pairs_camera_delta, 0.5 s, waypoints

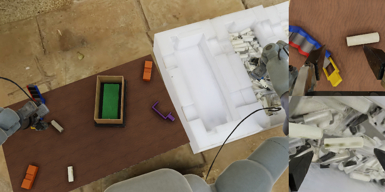R 573 -128 1397, 18 11 98, -73 -65 20, 90. L -432 99 1225, 13 4 99, 65 75 -12, 56. Camera 1447, 0 -30 -95

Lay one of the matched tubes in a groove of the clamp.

R: position x=+0 y=+0 z=+0 grip=+1 | L: position x=+17 y=+37 z=+11 rotation rx=-5.6 ry=+1.5 rz=-9.2 grip=-1
